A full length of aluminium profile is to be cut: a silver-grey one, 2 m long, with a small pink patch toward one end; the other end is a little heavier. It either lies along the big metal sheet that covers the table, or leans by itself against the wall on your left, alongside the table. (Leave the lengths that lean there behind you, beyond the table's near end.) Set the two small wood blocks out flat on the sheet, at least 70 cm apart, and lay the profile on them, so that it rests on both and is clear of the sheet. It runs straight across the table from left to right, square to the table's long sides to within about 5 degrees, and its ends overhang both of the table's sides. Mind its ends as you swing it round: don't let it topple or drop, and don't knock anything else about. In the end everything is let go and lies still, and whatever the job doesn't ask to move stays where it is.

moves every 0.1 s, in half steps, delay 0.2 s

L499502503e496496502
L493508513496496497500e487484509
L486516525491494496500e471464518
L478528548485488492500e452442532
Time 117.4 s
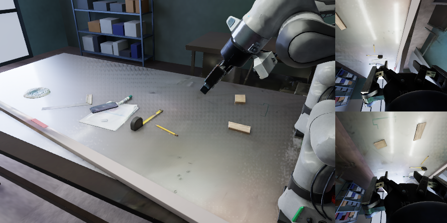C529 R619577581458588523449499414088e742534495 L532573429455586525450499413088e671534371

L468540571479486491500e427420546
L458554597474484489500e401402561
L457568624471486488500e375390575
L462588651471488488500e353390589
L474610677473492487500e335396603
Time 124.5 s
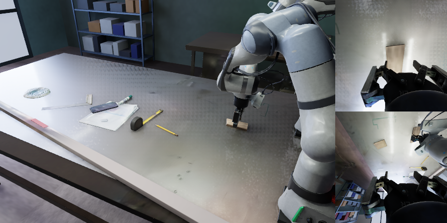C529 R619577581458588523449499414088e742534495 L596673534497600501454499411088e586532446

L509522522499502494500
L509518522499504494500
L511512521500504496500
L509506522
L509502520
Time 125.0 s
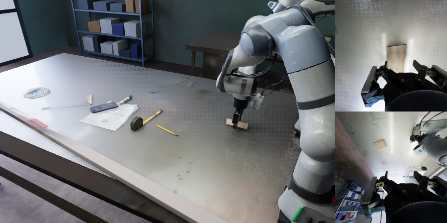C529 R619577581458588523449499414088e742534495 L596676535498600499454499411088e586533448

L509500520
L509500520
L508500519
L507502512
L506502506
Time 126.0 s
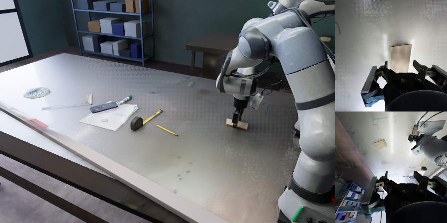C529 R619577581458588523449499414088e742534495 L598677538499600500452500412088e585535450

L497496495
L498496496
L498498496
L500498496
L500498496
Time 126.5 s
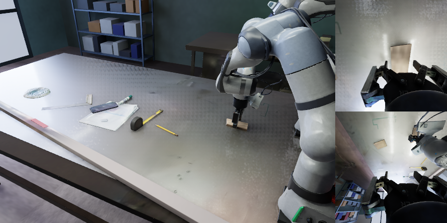C529 R619577581458588523449499414088e742534495 L597677538500600500453500412088e584535449

L502498495
L502498495500500500460
L500498496500500500460
L500498496500500500460
L500498496500500500460
L500498496500500500460
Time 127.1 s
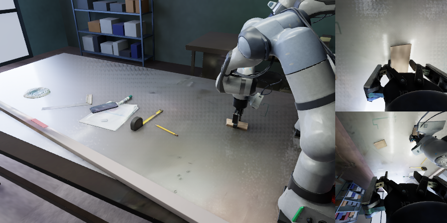C529 R619577581458588523449499414088e742534495 L597677538500600500453500412060e584535449

L501498497500500500460
L501498497500500500460
hold
hold
hold
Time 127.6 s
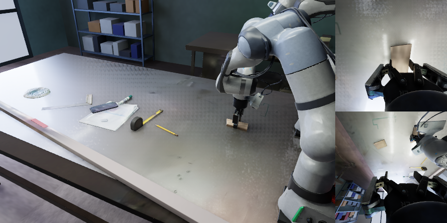C529 R619577581458588523449499414088e742534495 L597677537500600500452499412060e584535449

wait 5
L501488502
L501476502
L497450495
L491428487
L474422459
L459422436
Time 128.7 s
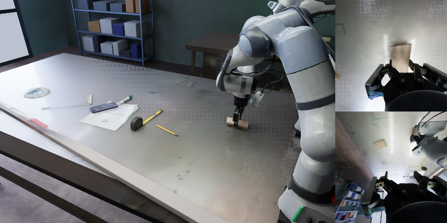C529 R619577581458588523449499414088e742534495 L598672538501600501453501412060e585532446

L446446415
L442468404
L444484403
L465494435
L466496441
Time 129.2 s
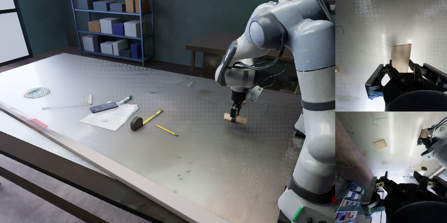C529 R619577581458588523449499414088e742534495 L588662525500600499453499412060e588523435

L466496441
L459494436
L464494449
L459492445504498503490
L459490440
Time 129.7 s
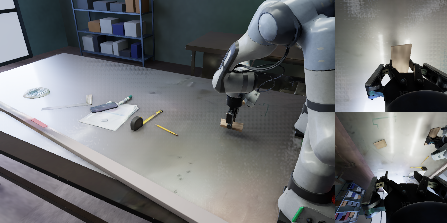C529 R619577581458588523449499414088e742534495 L581663512501600498453499412060e590518427

L456490433
L463490447
L459490445
L458490446
L454490438
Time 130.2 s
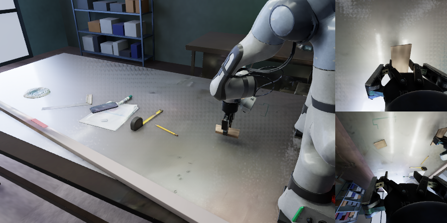C529 R619577581458588523449499414088e742534495 L573663499501600498454499411060e594515421

L461490453
L457490448
L456488446
L452488439
L460488454
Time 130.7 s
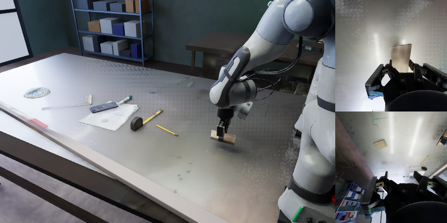C529 R619577581458588523449499414088e742534495 L566663487502600498454499411060e599513417

L456490451
L454490447
L448490439
L455490454
L451490449
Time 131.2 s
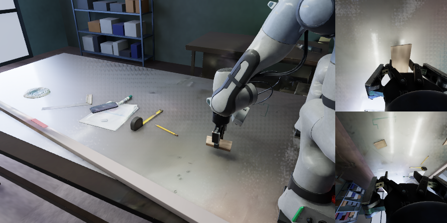C529 R619577581458588523449499414088e742534495 L558663474502600499454500411060e603511415

L450490447
L445492439502500504490
L452492453
L451492451
L451492449
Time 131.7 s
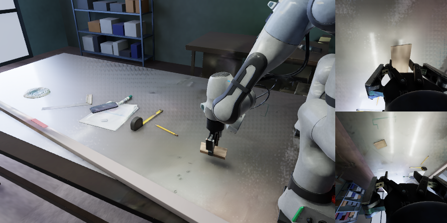C529 R619577581458588523449499414088e742534495 L550663461501600498455499411060e606510413

L446492440
L454494452
L452494448
L450496447
L445496439
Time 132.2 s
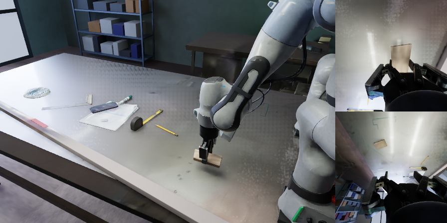C529 R619577581458588523449499414088e742534495 L542663449502600499455499411060e605510411

L453496455
L455510454
L456522460
L457532462
L465546473
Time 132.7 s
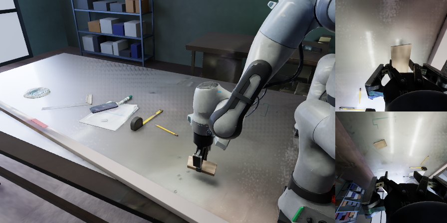C529 R619577581458588523449499414088e742534495 L535663438500600499456499410060e602510408

L474554489
L479554502
L481550512
L479542516
L477530517
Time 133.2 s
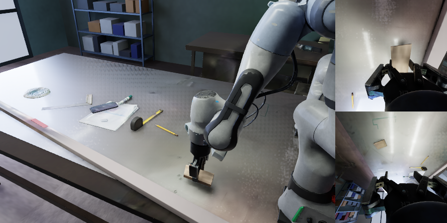C529 R619577581458588523449499414088e742534495 L532669431500600498454498411060e594512405

L479528520
L482526521
L484528522
L484530522
L484528522
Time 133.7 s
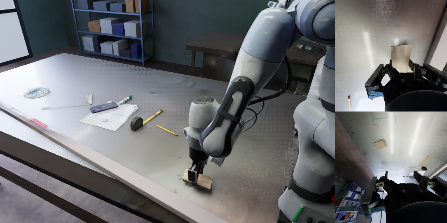C529 R619577581458588523449499414088e742534495 L531672430500600499454499411060e589514403

L484524522
L483518520
L485516519
L484512517
L484512517
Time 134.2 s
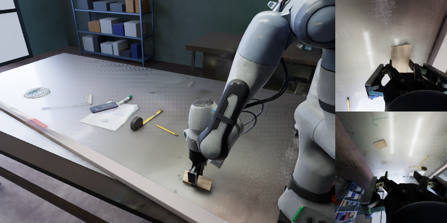C529 R619577581458588523449499414088e742534495 L531674431501600499454499411060e586515403

L487512518
L491512514
L495508507
hold
hold
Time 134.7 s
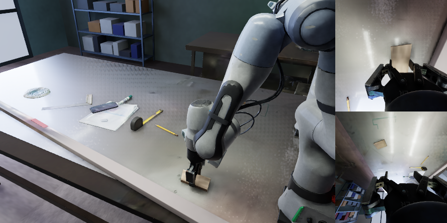C529 R619577581458588523449499414088e742534495 L529676433500600500454500411060e583516403

L503494496
L503494496
L503494496
L503494496
L503494496
L503494496
L503494496
L503494496
L503494496500500500528
L504496495500500500528
L505498497500500500528
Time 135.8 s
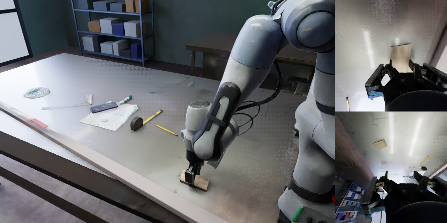C529 R619577581458588523449499414088e742534495 L529676434500600500454500411060e582517403

L504498498500500500520
L503500501502500499507
hold
hold
hold
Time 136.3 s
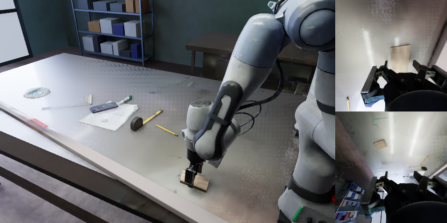C529 R619577581458588523449499414088e742534495 L530676433500600500454499411088e583516403

hold
hold
hold
hold
hold
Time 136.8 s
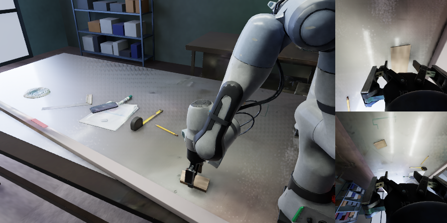C529 R619577581458588523449499414088e742534495 L530676433500600500454500411088e583516403

hold
L500490500
L501478502
L488454502
L478434501497500504500
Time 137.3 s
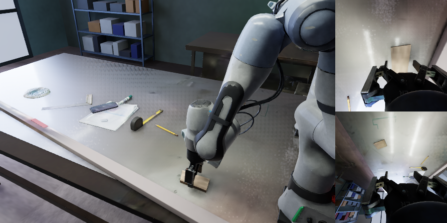C529 R619577581458588523449499414088e742534495 L530675434500600501454501411088e585515403

L455426501497502506500
L433428506498502508500
L431442507498502508500
L422462514501502506500
L415478520503504505500
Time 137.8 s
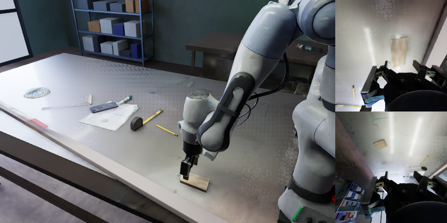C529 R619577581458588523449499414088e742534495 L522665436496600503454501411088e590513404

L406490523503504505500
L422500519
L415508520503504501500
L410512523503504501500
L399512526504504503500
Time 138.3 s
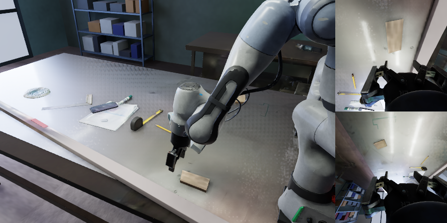C529 R619577581458588523449499414088e742534495 L509660439490599506452500412088e588514403

L415512523
L412512522502502504500
L408512524500504504500
L399510524501504506500
L414510521
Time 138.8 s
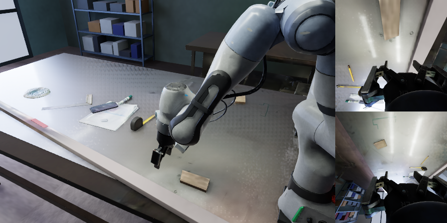C529 R619577581458588523449499414088e742534495 L494660443486599510450502413088e579518401

L412512522500502504500
L407514522500502504500
L397512523501502506500
L413514519
L410516518498504505500
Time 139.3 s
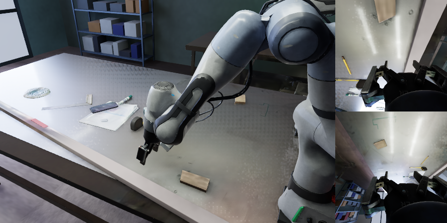C529 R619577581458588523449499414088e742534495 L480658448481597514449502414088e572523400

L406516518498504505500
L395514519499504507500
L413514515498504505500
L410518514498504505500
L405518514497506506500
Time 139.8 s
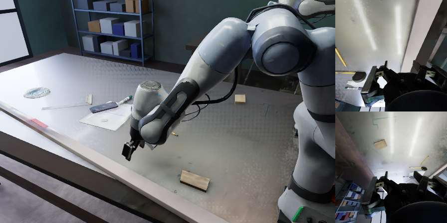C529 R619577581458588523449499414088e742534495 L465657453476595518448503414088e564528400

L396516517497506506500
L410518514496504505500
L406518516496504505500
L404520515497504506500
L397518516498504508500
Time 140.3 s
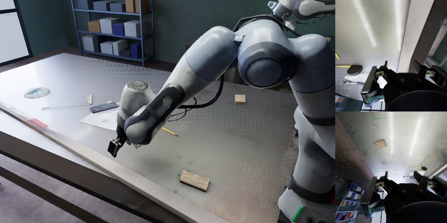C529 R619577581458588523449499414088e742534495 L451656456472594521447503416088e557535400

L411520511497504506500
L419522509496504505500
L427524507495504503500
L433522506495502503500
L441520504495502503500
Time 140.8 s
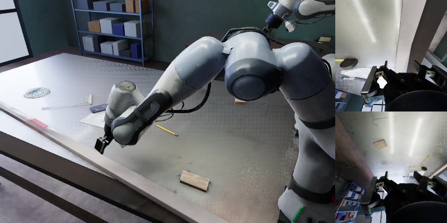C529 R619577581458588523449499414088e742534495 L438655460468592524445503417088e551543401

L449520502495502503500
L459522499494502501500
L462522497494502501500
L465522498494502501500
L467520497494502501500
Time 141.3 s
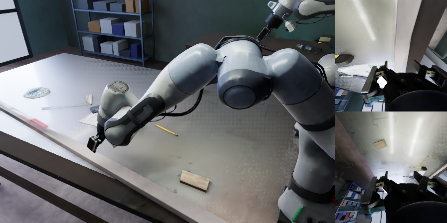C529 R619577581458588523449499414088e742534495 L431655462466590526444503417088e548548401

L467520497493502499500
L473522496493502499500
L478522496493500499500
L484522495493500499500
L487522493492500498500
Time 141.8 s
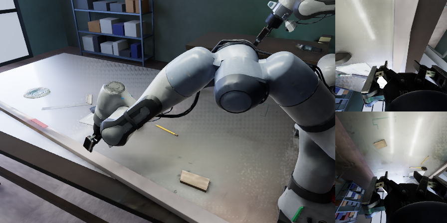C529 R619577581458588523449499414088e742534495 L427655463465590526444502417088e547550402

L489522492492500498500
L489522492492500498500
L487518493495500498500
L491514496
L494508497
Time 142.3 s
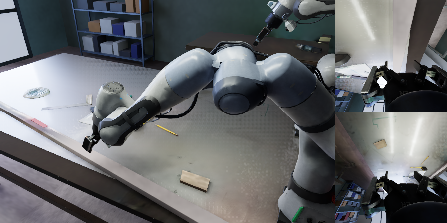C529 R619577581458588523449499414088e742534495 L427656462466591525443501418088e546552402

hold
hold
L502494499
L504496498
L504496498
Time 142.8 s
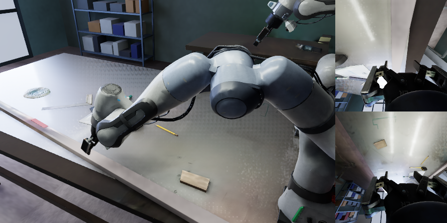C529 R619577581458588523449499414088e742534495 L425658462466591524443501418088e545554402

L505498497
L505498497
L505498497
L505498497
L505498497
L505514497
L505530497
L504550500
L503560501
L498564505
L493560508
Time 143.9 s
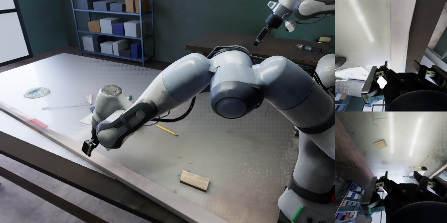C529 R619577581458588523449499414088e742534495 L427662461467592522444500417088e544555403

L489552510503500505500
L487538509503500505500
L485528510503500505500
L483524511505500504500
L482524509506500506500
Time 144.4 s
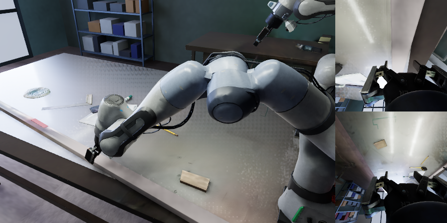C529 R619577581458588523449499414088e742534495 L428670461468592521443499418088e543559404

L481526510506498506500
L482530509506498506500
L482528509505500504500
L482520509505500504500
L481514510505500504500
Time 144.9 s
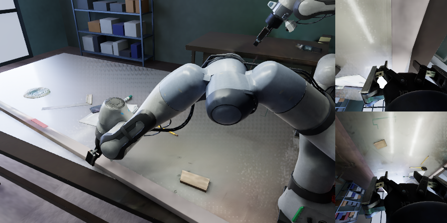C529 R619577581458588523449499414088e742534495 L428673461467592522444499417088e542560404

L481510510505500504500
L483508511505500504500
L483510511505500504500
L485510510
L489508508
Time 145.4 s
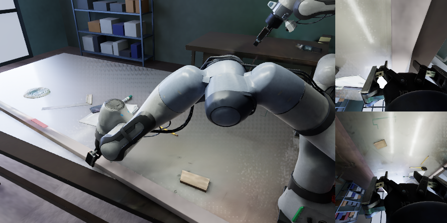C529 R619577581458588523449499414088e742534495 L427674461467592522444500417088e542562404

L494506506
hold
L501496502
L503494501
L504494498
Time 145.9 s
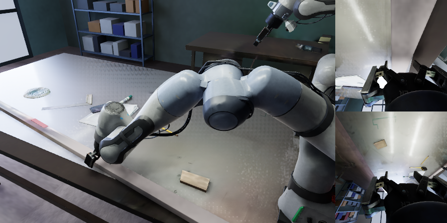C529 R619577581458588523449499414088e742534495 L425676462465591523444500417088e541564404

L504496498
L504498495
L504498495
L504498495
L504498495
L504498495
L505498497
L506498499
L506498499
L506498499
